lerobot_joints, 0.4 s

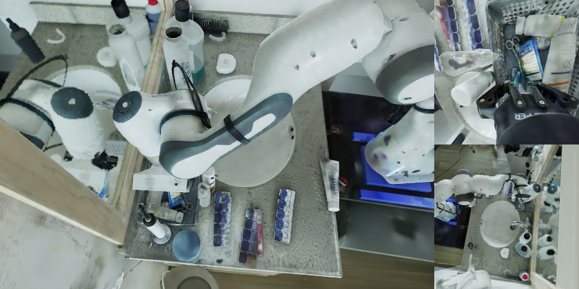R joints 13 44 2 -81 2 110 103, 639 178 28, -24 1 -97, 97 -2 -24, 27. Camera 518 457 788, 5 -46 -89, -99 -12 0
{"j1.pos": 12.9, "j2.pos": 44.0, "j3.pos": 1.7, "j4.pos": -80.9, "j5.pos": 1.6, "j6.pos": 110.4, "j7.pos": 103.5, "grip.pos": 31}

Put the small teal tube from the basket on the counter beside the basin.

{"j1.pos": 13.2, "j2.pos": 42.8, "j3.pos": 1.5, "j4.pos": -80.9, "j5.pos": 1.2, "j6.pos": 109.8, "j7.pos": 103.9, "grip.pos": 19}
